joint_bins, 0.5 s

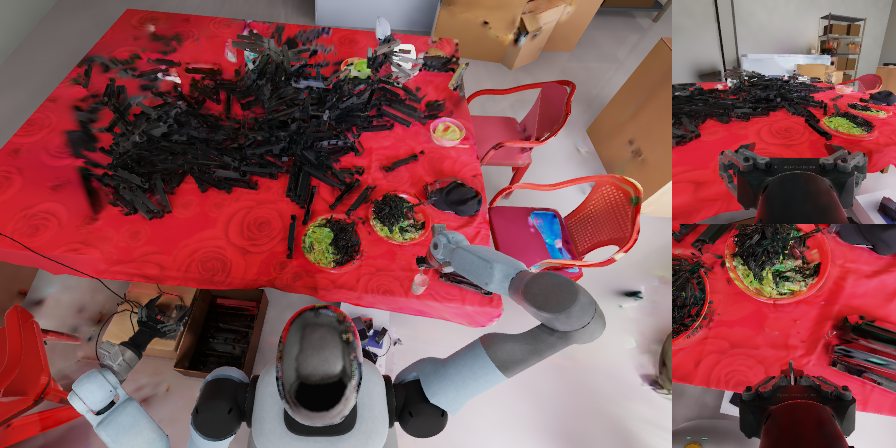R joints -86 -46 35 111 147 -33 20, 459 -346 126, 26 1 -97, 3 -100 0, 6. L joints 91 -71 -102 -117 -27 30 76, 298 447 213, 89 -37 -27, -38 -92 0, 104. Camera -90 -8 1246, 55 -2 -84, 0 -100 3

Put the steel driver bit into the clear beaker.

138 125 113 136 123 132 120 1 128 128 128 128 128 128 128 255
